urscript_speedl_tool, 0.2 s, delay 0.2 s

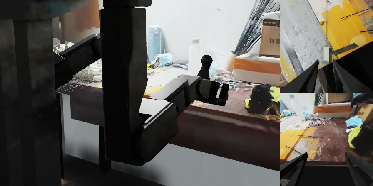R 228 334 1219, 51 37 78, 84 1 -55, 99. L -34 333 1427, 43 87 23, 48 0 -87, 38. Camera 384, 0 26 97, 100 -1 0

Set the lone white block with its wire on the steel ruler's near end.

speedl(in_tool([0.000, 0.000, 0.000, 0.00, 0.00, 0.00]), a=5) # right
rq_move(3) # right
speedl(in_tool([0.001, 0.000, 0.002, 0.00, 0.00, 0.00]), a=5) # left
rq_move(156) # left
